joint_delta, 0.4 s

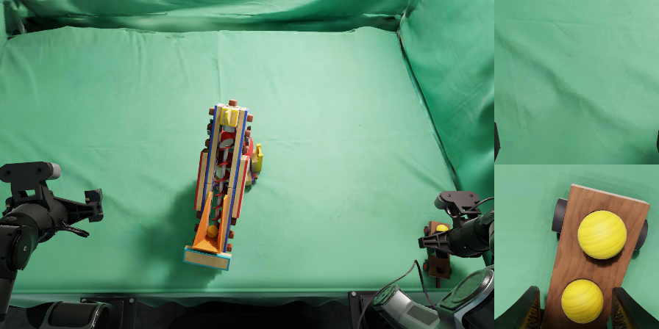R joints -48 81 -35 1 50 -50, 131 -441 39, -3 2 -100, -1 -100 -2, 42. L joints -6 46 -43 10 56 -9, 209 315 201, 60 5 -80, 7 -100 0, 99. Camera 0 0 851, 38 -2 -92, -2 -100 1

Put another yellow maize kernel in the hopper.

R499500503500492498495 L500500500500500500501
